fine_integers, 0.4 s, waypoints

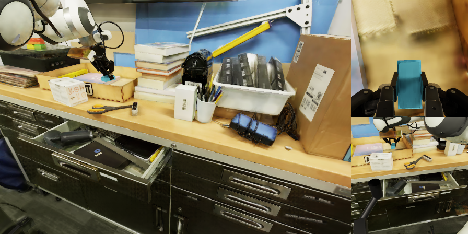R 735 354 84, 32 -2 -95, 4 -100 4, 32. Camera 182 -379 329, 75 46 -47, 53 -85 3
73461,35416,8371,30725,734,4995,3175

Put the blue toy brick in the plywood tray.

75562,36097,2820,31083,1515,5185,57
